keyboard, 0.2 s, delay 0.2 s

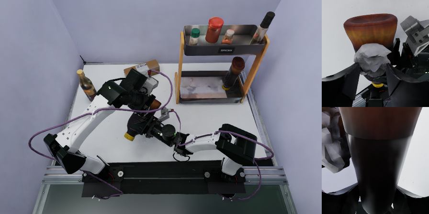R -114 779 356, -79 8 61, 31 91 27, 55. L -81 698 410, 35 83 43, 77 2 -64, 49. Camera 949, 0 86 51, 100 0 0

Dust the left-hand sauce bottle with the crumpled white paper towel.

R> d15 r3 w17 i4 l3 x40 L> a6 r22 s2 i1 l1 x43
